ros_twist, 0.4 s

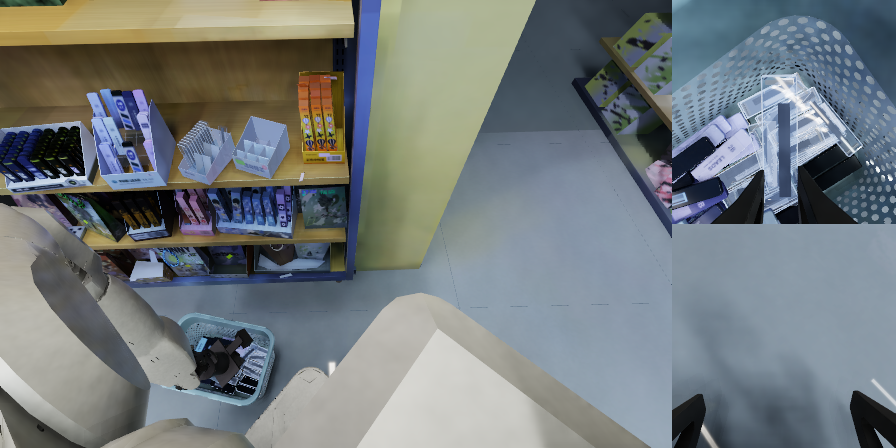R 473 -328 52, 77 -6 -63, 3 -99 13, 89. L 62 420 138, 39 -4 -92, -12 -99 -1, 20. Base. Head 40 58. Camera 106 86 1156, 41 35 -84, 65 -76 0

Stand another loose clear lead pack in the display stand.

right_twist: {linear: {x: 0.000, y: 0.000, z: 0.000}, angular: {x: 0.00, y: 0.00, z: 0.00}}
right_gripper: {position: 0.089}
left_twist: {linear: {x: -0.001, y: -0.006, z: 0.000}, angular: {x: -0.01, y: 0.00, z: 0.00}}
left_gripper: {position: 0.008}
cmd_vel: {linear: {x: 0.000, y: 0.000}, angular: {z: 0.000}}
head: {pan: 0.00, tilt: 0.00}
